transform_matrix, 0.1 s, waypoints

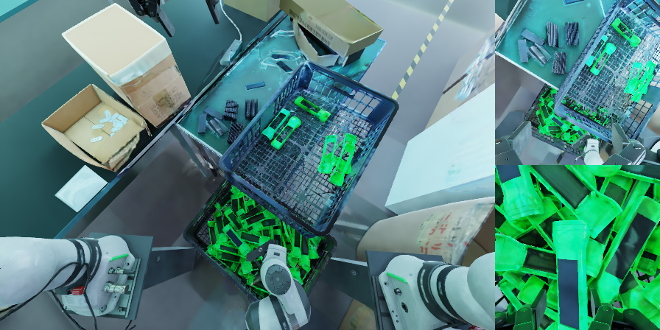R -13 -71 -220, 0 0 -100, 56 -83 0, 54. L 427 116 498, 0 -24 -97, -1 -97 24, 89. Camera 74 -10 731, 37 6 -93, 6 -100 -4
right matrix: 0.828 0.560 -0.002 -0.013 0.560 -0.828 0.003 -0.071 0.000 -0.004 -1.000 -0.220; gripper: 0.054
left matrix: 1.000 -0.010 0.000 0.427 -0.010 -0.970 -0.241 0.116 0.002 0.241 -0.970 0.498; gripper: 0.089

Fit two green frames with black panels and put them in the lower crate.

right matrix: 0.828 0.561 -0.003 -0.017 0.561 -0.828 0.001 -0.073 -0.002 -0.002 -1.000 -0.134; gripper: 0.089
left matrix: 1.000 -0.009 -0.001 0.427 -0.009 -0.971 -0.241 0.116 0.001 0.241 -0.971 0.498
